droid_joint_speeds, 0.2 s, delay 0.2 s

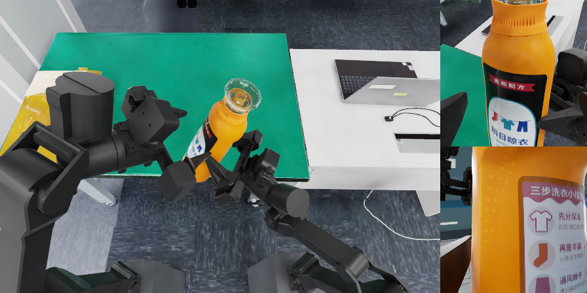R joints 33 70 30 78 -19 28, 252 -15 411, 44 68 58, 89 -41 -20, 79. L joints -33 84 130 -78 23 21, 225 26 493, 45 -75 -48, -88 -46 -12, 86. Camera -9 -7 873, 48 -3 -88, -5 -100 1

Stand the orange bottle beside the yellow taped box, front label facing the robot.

[0.01, 0.02, 0.00, 0.02, 0.01, 0.00, 0.55, -0.15, 0.06, -0.21, 0.30, -0.17, -0.09, 0.00]
